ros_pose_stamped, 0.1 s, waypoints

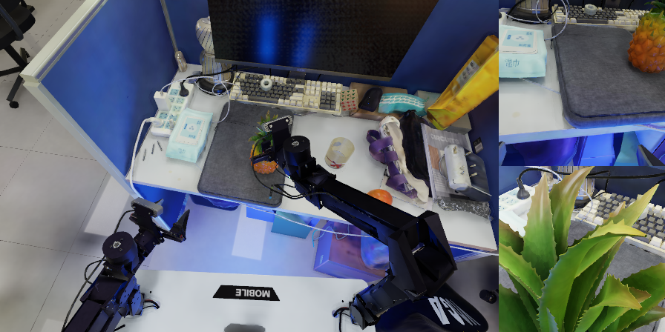R 446 -46 173, 84 42 -36, 44 -90 -1, 19. L 239 214 113, 89 -40 -24, -37 -92 15, 88. Camera -14 -2 814, 49 1 -87, 3 -100 1
right_pose: {position: {x: 0.4464, y: -0.0463, z: 0.1729}, orientation: {x: -0.802, y: -0.186, z: -0.552, w: 0.131}}
right_gripper: {position: 0.0194}
left_pose: {position: {x: 0.2387, y: 0.2137, z: 0.1126}, orientation: {x: 0.781, y: -0.106, z: 0.591, w: 0.175}}
left_gripper: {position: 0.0878}

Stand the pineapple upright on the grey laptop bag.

right_pose: {position: {x: 0.4453, y: -0.0464, z: 0.1710}, orientation: {x: -0.805, y: -0.185, z: -0.549, w: 0.130}}
right_gripper: {position: 0.0580}
